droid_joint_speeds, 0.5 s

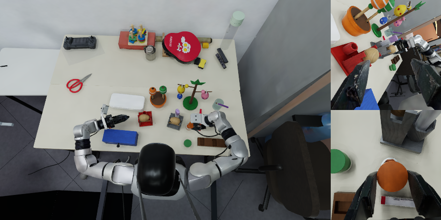R joints -60 -72 66 6 36 4 62, 276 -150 55, -3 59 -81, 100 5 0, 41. L joints -15 71 12 11 -87 71 -54, 267 195 161, 43 -89 -17, -39 -35 85, 58. Camera -5 -18 1004, 35 2 -94, 6 -100 0

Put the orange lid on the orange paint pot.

[0.04, 0.06, 0.02, 0.03, -0.03, -0.02, -0.05, 1.00, 0.00, 0.00, 0.00, 0.00, 0.00, 0.00, 0.00, 0.30]
